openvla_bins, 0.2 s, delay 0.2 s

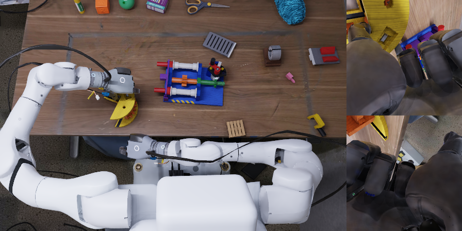R -147 135 1258, -14 -4 99, 91 38 14, 72, tips -66 -128 232, -65 -213 231, -25 -142 130, -7 -151 124, 12 -154 121. L -184 -84 1240, -8 6 99, 93 -36 10, 53, tips -58 135 229, -60 201 228, -20 146 129, -1 148 123, 18 153 118. Camera 1279, 0 -29 -96

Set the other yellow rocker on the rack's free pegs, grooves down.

128 128 128 128 128 128 198 128 128 128 128 128 128 128 128 128 128 128 128 128 128 128 128 128 130 128 128 128 24 128 128 128 128 128 128 128 128 128 128 128 128 128 128 128
